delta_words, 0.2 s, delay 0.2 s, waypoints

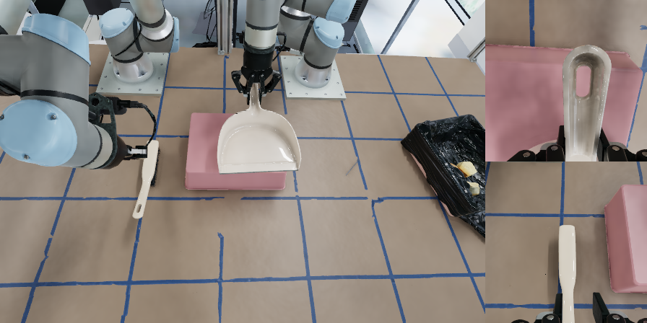R -237 549 327, -2 89 45, 100 0 3, 32. L 69 580 548, 1 98 -17, 100 0 8, 31. Camera 792, 5 86 50, 100 -6 0

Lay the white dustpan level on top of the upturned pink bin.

R away 1 tipaway 0 open 1 L left 45 down 45 away 19 cw 4 close 30
